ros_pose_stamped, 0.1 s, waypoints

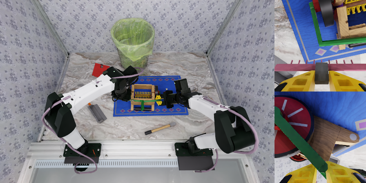R 268 -124 86, 25 70 -67, -91 -6 -40, 10. L 255 82 151, 16 1 -99, -24 -97 -5, 15. Camera -112 -2 853, 50 0 -87, 0 -100 -1
right_pose: {position: {x: 0.2680, y: -0.1240, z: 0.0864}, orientation: {x: -0.717, y: 0.568, z: 0.131, w: 0.382}}
right_gripper: {position: 0.0100}
left_pose: {position: {x: 0.2552, y: 0.0823, z: 0.1514}, orientation: {x: -0.989, y: 0.123, z: -0.081, w: 0.014}}
left_gripper: {position: 0.0151}

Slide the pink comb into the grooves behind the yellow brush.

right_pose: {position: {x: 0.2679, y: -0.1240, z: 0.0864}, orientation: {x: -0.717, y: 0.569, z: 0.128, w: 0.381}}
right_gripper: {position: 0.0000}
left_pose: {position: {x: 0.2752, y: 0.0295, z: 0.1547}, orientation: {x: -0.987, y: 0.059, z: -0.146, w: 0.001}}
left_gripper: {position: 0.0000}
